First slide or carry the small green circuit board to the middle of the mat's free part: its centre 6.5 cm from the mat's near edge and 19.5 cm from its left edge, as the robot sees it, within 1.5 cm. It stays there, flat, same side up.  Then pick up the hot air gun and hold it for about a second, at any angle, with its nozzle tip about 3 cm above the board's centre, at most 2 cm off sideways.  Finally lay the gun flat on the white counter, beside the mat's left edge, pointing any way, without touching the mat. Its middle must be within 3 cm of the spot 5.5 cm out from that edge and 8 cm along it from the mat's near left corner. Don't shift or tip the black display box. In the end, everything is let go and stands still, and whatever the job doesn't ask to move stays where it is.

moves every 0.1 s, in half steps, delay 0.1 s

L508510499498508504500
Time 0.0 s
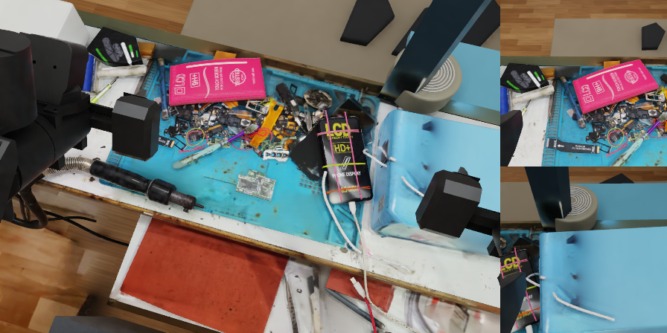C571 R571620289522564574596499472087 L459619318520563575597500475086

L518520497495516510500
L539544493488534521500
L555558490484550529500
L565572489479562537500
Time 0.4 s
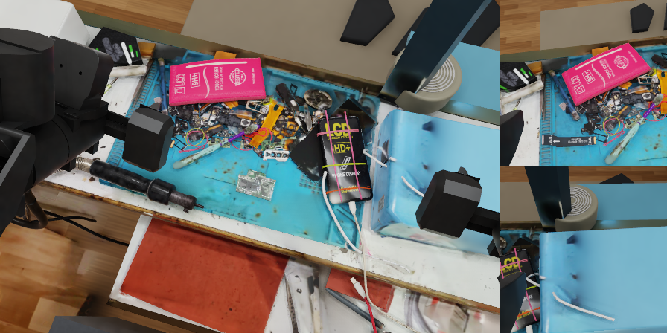C571 R571620289522564574596499472087 L466627317527571565589508454086

L567576487477564538500
L569576487477566538500
L569576487477566538500
L571578487479568541500
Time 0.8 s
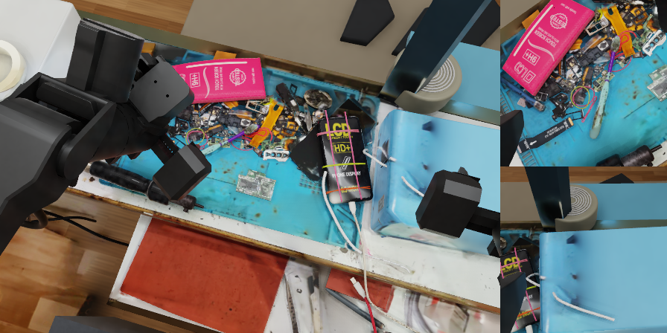C571 R571620289522564574596499472087 L479642314530588538555517418086

L571580485479570541500
L569580487477568540500
L567578489477566538500
L561572489479562537500
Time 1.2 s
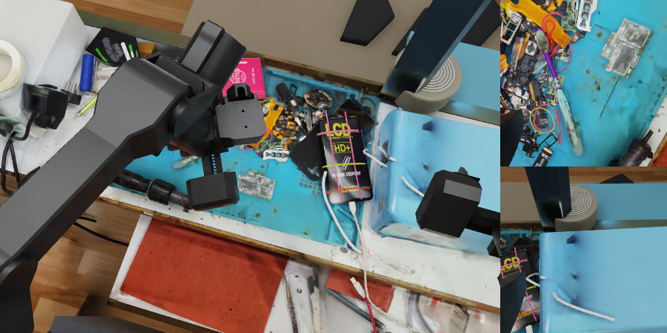C571 R571620289522564574596499472087 L494659311516598511506510401086

L557566490481558535500
L541546493488542525500
L526530496493526516500
L512512501498510506500
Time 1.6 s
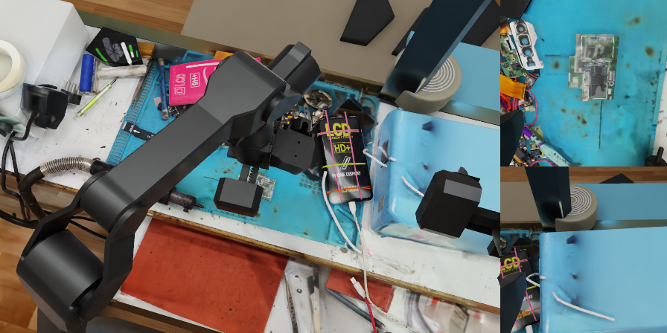C571 R571620289522564574596499472087 L502669309500600498475498403086

L504502500
hold
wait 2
L500512502500500500470
L500524502500500500470
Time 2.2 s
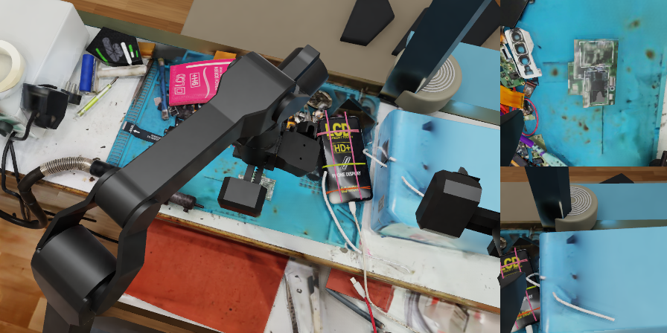C571 R571620289522564574596499472087 L503670309499600498473498404073

L500550500500500500483
L500568502
L500572500
L500564502
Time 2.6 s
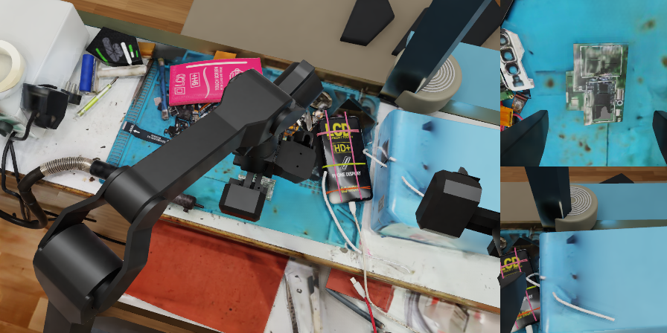C571 R571620289522564574596499472087 L503682309499600498473498404055

L500550500
L502536500
L500520498
L498514498
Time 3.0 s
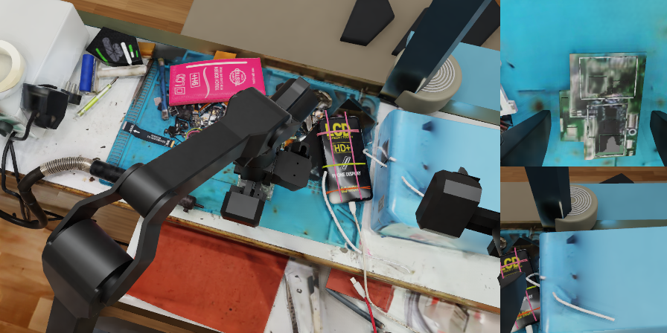C571 R571620289522564574596499472087 L502690309499600498474498404055

L500506500
hold
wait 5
L500502500500500500495
L500502500500500500495
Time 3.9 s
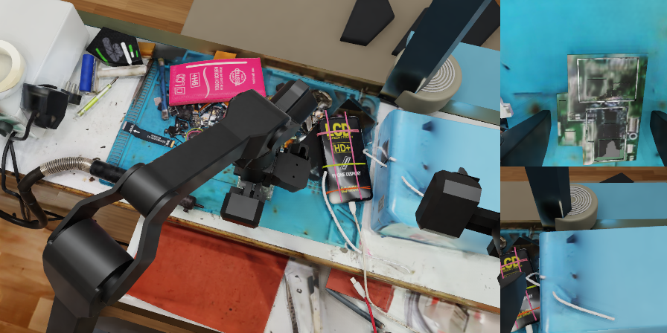C571 R571620289522564574596499472087 L502690309499600498474498404053

L500502500500500500492
L498500498498500502492
L498500498498500502492
L500500498500500500492
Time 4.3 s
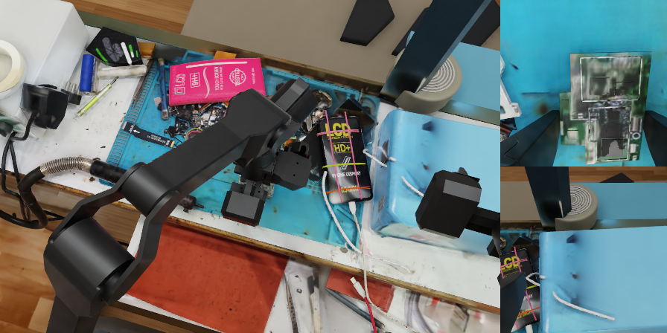C571 R571620289522564574596499472087 L503690310499600499474499404044

L498502498500500500495
L500502498498500500495
L500500498498500500506
hold
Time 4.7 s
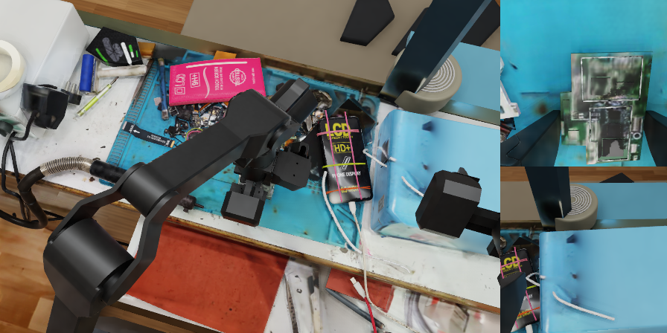C571 R571620289522564574596499472087 L503690310500600499474499404044

hold
hold
L500496500
L496490500
L478486504500502500500
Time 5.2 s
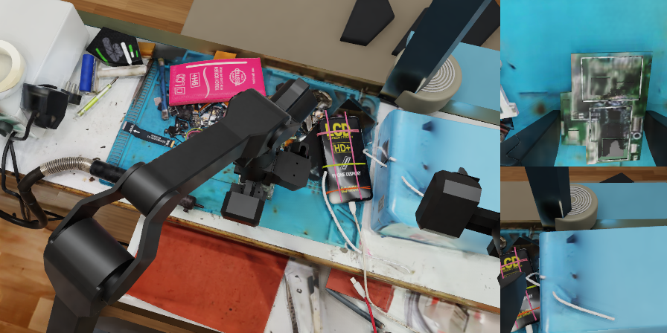C571 R571620289522564574596499472087 L502690309499600497474497404044

L459482511502504500500
L441484516502506500500
L430490519502506498500
L437498517502506498500
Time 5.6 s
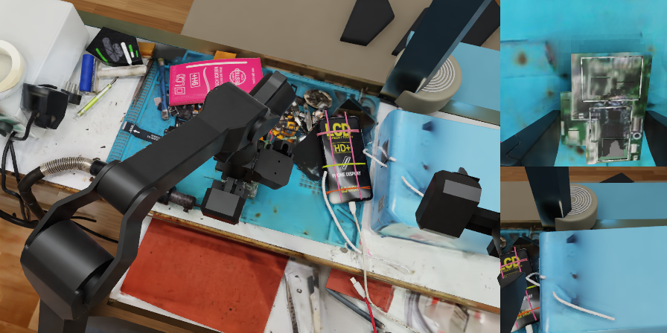C571 R571620289522564574596499472087 L491688310498600496470496405044

L447500516504506498500
L471502512
L487504507
L498500506
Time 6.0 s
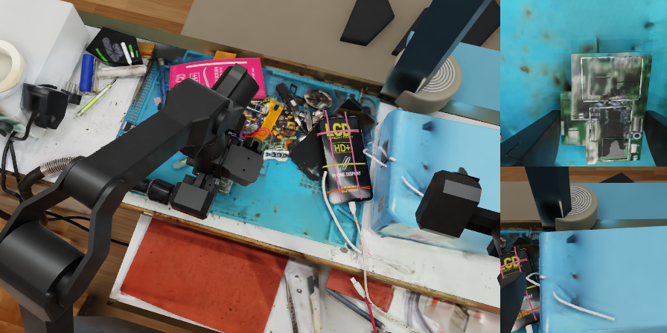C571 R571620289522564574596499472087 L484689312499600497467497406044

L500496506
L500494506
L500496506
L502494506
L502494506
L502496504
